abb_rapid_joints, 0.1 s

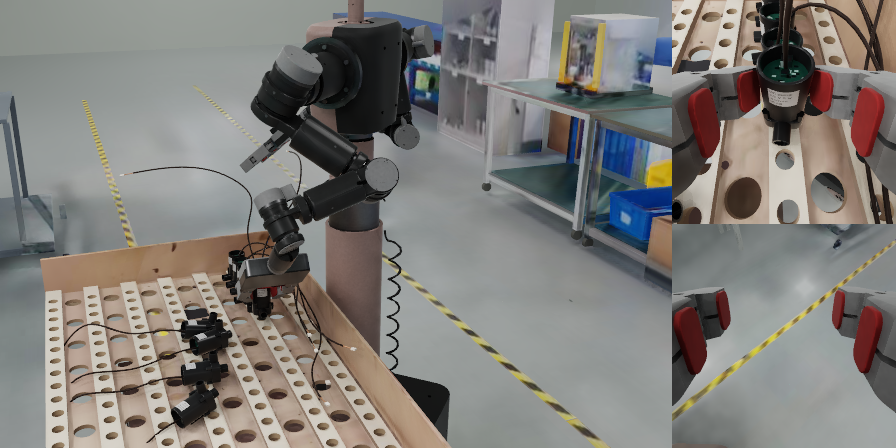R joints -103 88 -120 132 -26 -74 -158, 536 -405 193, 76 1 -65, 2 -100 1, 106. L joints -33 -101 48 -122 -83 82 106, 126 304 80, 51 -60 -62, -78 -63 -3, 40. Torso joints 79. Base. Camera -724 1819 896, 37 -86 -34, -92 -39 0
T_ROB_R: MoveAbsJ [-103.3,87.7,-120.3,131.5,-26.1,-73.9,-157.8], vmax, fine, tool0;
T_ROB_R: g_MoveTo 106.0;
T_ROB_L: MoveAbsJ [-33.3,-100.6,48.4,-121.8,-82.7,81.6,106.1], vmax, fine, tool0;
T_ROB_L: g_MoveTo 40.2;
Set_torso [78.5];
Set_base [0.0,0.0,0.0];

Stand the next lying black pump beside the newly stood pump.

T_ROB_L: MoveAbsJ [-34.3,-101.2,47.7,-120.9,-82.2,82.3,106.6], vmax, fine, tool0;
T_ROB_L: g_MoveTo 39.4;
